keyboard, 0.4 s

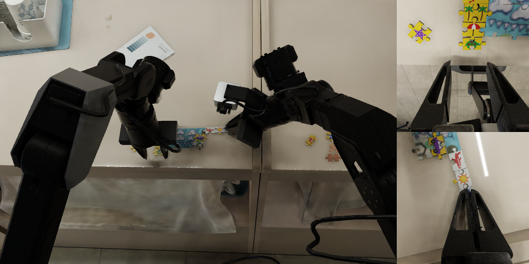R -5 848 431, -62 76 17, 26 0 97, 0. L -155 834 370, 0 99 -10, 100 -1 -4, 33. Camera 862, -8 89 44, 100 8 0

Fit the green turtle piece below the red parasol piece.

L> r1 w1
